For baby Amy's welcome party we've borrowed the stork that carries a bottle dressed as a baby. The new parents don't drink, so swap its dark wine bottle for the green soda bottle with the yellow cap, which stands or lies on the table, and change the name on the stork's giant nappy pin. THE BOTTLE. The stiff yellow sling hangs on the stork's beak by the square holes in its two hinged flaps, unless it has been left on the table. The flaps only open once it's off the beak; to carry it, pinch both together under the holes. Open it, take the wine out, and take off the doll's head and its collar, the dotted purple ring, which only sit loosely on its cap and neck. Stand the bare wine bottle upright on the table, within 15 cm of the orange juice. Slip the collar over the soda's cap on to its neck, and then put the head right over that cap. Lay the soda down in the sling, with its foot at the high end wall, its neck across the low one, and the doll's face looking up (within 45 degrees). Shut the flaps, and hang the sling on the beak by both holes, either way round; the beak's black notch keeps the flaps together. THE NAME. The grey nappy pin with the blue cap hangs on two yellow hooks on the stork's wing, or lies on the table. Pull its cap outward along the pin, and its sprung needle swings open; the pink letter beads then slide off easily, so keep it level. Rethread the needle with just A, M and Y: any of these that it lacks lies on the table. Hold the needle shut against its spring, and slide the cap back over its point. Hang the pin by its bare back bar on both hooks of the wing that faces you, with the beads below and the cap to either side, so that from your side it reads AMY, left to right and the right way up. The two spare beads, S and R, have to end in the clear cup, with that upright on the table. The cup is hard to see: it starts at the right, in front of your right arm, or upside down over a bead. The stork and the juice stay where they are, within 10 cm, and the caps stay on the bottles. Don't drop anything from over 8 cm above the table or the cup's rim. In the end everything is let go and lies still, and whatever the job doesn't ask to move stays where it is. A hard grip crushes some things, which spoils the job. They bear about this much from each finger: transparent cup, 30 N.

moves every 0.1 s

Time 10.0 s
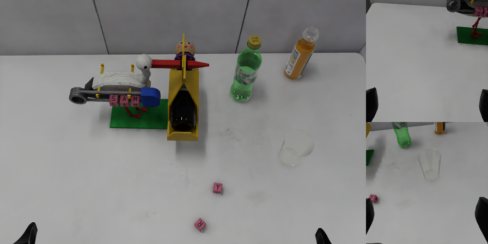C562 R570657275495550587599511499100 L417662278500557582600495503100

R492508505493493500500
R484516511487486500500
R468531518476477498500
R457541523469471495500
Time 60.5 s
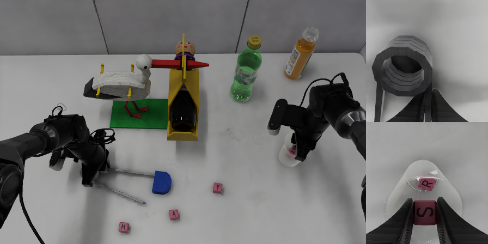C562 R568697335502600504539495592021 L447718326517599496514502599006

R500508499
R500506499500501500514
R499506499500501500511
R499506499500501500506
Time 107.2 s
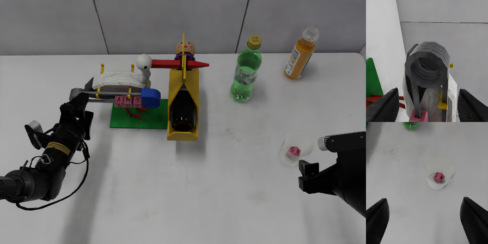C562 R564657308492576564599499514070 L440681354522524595506403523057

L555485484509507536500
L565486490510507543496
L565486493510506545500
L562485494509504544490
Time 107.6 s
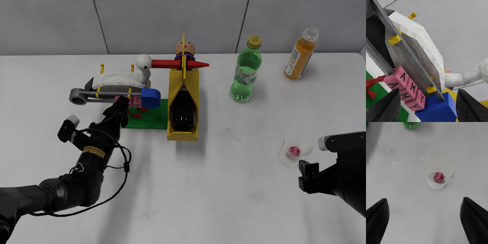C562 R564657308492576564599499514070 L464675350522521595555416506052

L560488494508503543492
L557490496506502543490
L555490498505501543494
L552489502503500542492
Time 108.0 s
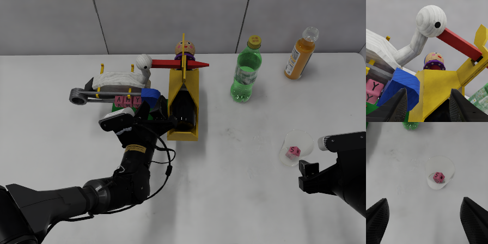C562 R564657308492576564599499514070 L482670350517521596585447497041

L549489505502499542495
L536490512501498536500
L524492517500498531500
L511495517500497521500
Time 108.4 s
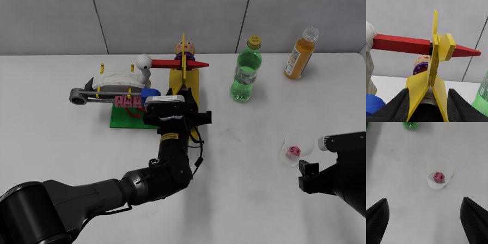C562 R564657308492576564599499514070 L497667354508523597599487495037

L505496514499497515500
L500498508499498507500
L497500503499498503500
L497501501
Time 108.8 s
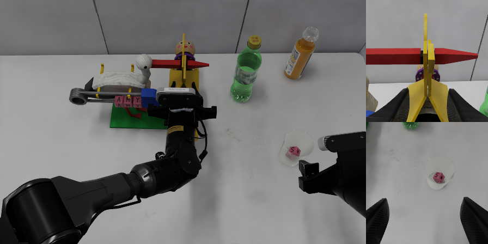C562 R564657308492576564599499514070 L498666358504524597600501496037

hold
hold
L498500500
hold
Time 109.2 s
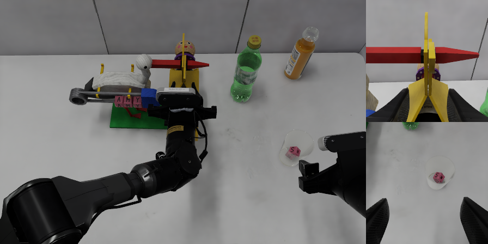C562 R564657308492576564599499514070 L498666358504525597600500496037

hold
hold
hold
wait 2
L501502512
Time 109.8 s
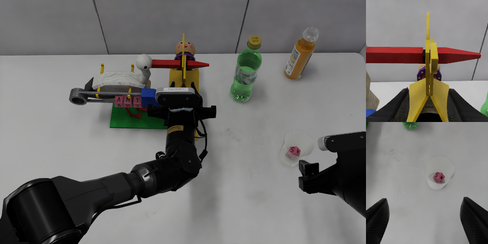C562 R564657308492576564599499514070 L498666358503525597600500497037

L501505524
L502507528
L503508526
L504505518
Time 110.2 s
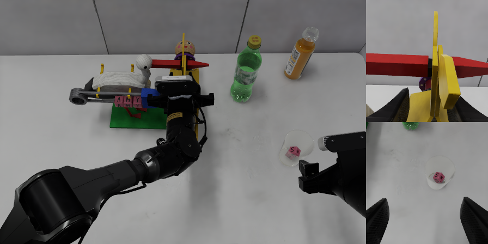C562 R564657308492576564599499514070 L497668366500525597600498500037

L506503511500503502500
L506501506501503501500
L505500503501503501500
L505500501500503501500
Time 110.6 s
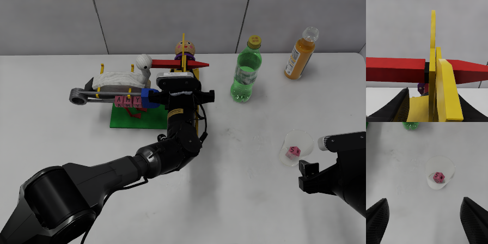C562 R564657308492576564599499514070 L497669369501525597600499499037

L505500500
L504500500500502501463
L504500500500502501463
L503500500500502501479
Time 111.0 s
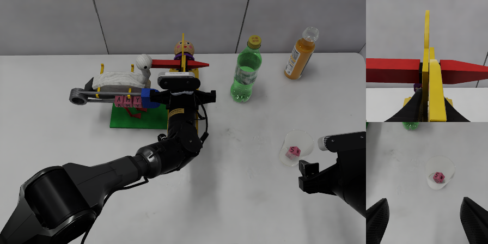C562 R564657308492576564599499514070 L498669369502525597600499498008

L501500500500501500492
L500500500500500500492
L500500500500500500492
L500496500
L499492500501500500492
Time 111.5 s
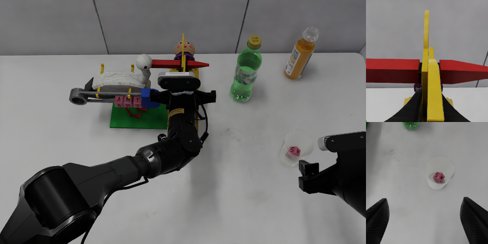C562 R564657308492576564599499514070 L498669369503525597600500498009

L499489500
L499486501
L499486501
L499487500
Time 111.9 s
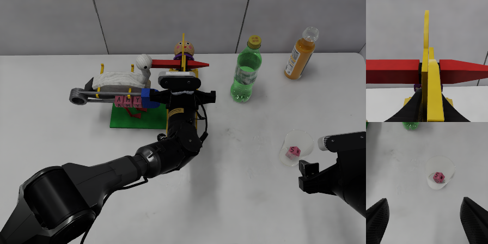C562 R564657308492576564599499514070 L498669369503525597600501497009

L500487500
L500487501503500498492
L500487501503500498492
L499487501502499498492
L499487501
L500488501
L500489501
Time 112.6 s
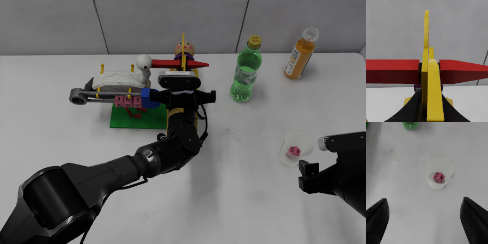C562 R564657308492576564599499514070 L498669369503526597600501497009

L499489501
L499490501
L499490500
L499491500
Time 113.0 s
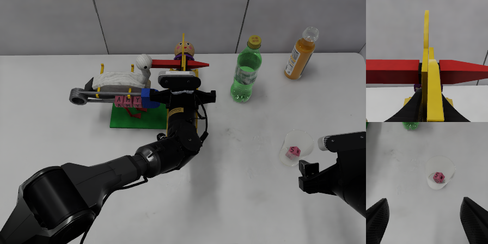C562 R564657308492576564599499514070 L498669369503526596600501497009

L499492501
L499492500
L499492500
L499493500
L500493500
L500494500
L499494500
L500494500
L500495500
L500495500
L500495500
L500495500
L500496500
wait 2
